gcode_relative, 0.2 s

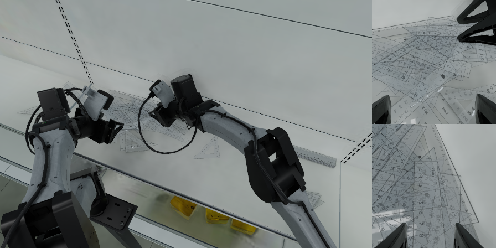R 347 293 36, 16 81 -57, 98 -21 -3, 43. L 213 373 105, 75 -11 -65, -14 -99 1, 75. Camera -122 -1 725, 54 21 -82, 37 -93 0

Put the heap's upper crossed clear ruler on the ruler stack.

T1 G91 G1 X0.0 Y0.0 Z0.8 A0.0 B0.0 C0.0 S37.6
T2 G91 G1 X0.0 Y0.0 Z0.0 A0.0 B0.0 C0.0 S75.7
